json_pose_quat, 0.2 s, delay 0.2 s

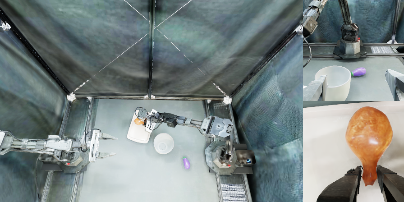R 212 32 45, 11 53 -84, 96 -27 -5, 13. L 7 170 293, 0 -100 2, -100 0 6, 66. Camera -167 13 1142, 45 -2 -89, 1 -100 3
{"right": {"position": [0.212, 0.032, 0.045], "rotation": [0.188, -0.770, -0.573, -0.211], "gripper": 0.013}, "left": {"position": [0.007, 0.170, 0.293], "rotation": [0.519, 0.511, -0.481, 0.488], "gripper": 0.066}}

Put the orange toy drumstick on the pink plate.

{"right": {"position": [0.216, 0.027, 0.029], "rotation": [0.191, -0.768, -0.572, -0.215], "gripper": 0.000}, "left": {"position": [0.007, 0.169, 0.293]}}
